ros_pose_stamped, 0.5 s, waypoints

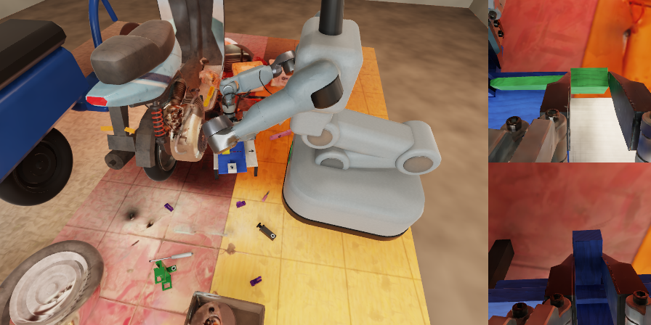R 416 -159 94, -7 24 -97, -94 -33 -1, 18. L 319 -154 139, 22 -64 -74, -94 -33 0, 25. Camera 63 880 1126, 16 -63 -76, -97 -25 0
right_pose: {position: {x: 0.4156, y: -0.1593, z: 0.0944}, orientation: {x: -0.809, y: 0.574, z: 0.101, w: 0.079}}
right_gripper: {position: 0.0179}
left_pose: {position: {x: 0.3189, y: -0.1545, z: 0.1390}, orientation: {x: 0.760, y: -0.538, z: 0.296, w: 0.212}}
left_gripper: {position: 0.0254}

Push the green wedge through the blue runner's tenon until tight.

right_pose: {position: {x: 0.4158, y: -0.1594, z: 0.0944}, orientation: {x: -0.809, y: 0.574, z: 0.102, w: 0.080}}
right_gripper: {position: 0.0040}
left_pose: {position: {x: 0.3281, y: -0.1512, z: 0.1400}, orientation: {x: 0.761, y: -0.537, z: 0.297, w: 0.211}}
left_gripper: {position: 0.0000}
